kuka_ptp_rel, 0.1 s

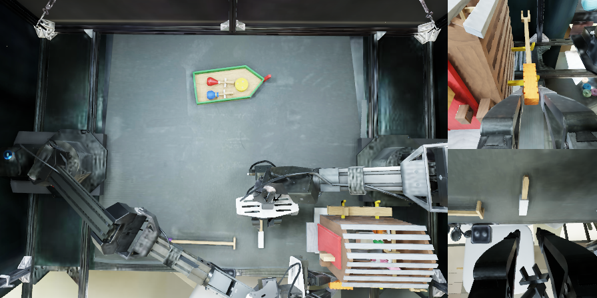R joints 4 15 21 40 59 69, -156 -95 84, -56 -2 -83, 6 -100 -1, 18. L joints -29 62 -58 -116 -34 111, -275 -254 166, 2 -96 -28, -100 -2 -1, 16. Camera -6 -1 870, 7 2 -100, 2 -100 -2

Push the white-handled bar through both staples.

R: PTP_REL {A1 0.15, A2 -0.13, A3 0.08, A4 -0.33, A5 -0.13, A6 0.34}
R: GRIP(18.8)
L: PTP_REL {A1 0.05, A2 0.46, A3 -0.31, A4 0.08, A5 0.10, A6 -0.06}
L: GRIP(0.0)
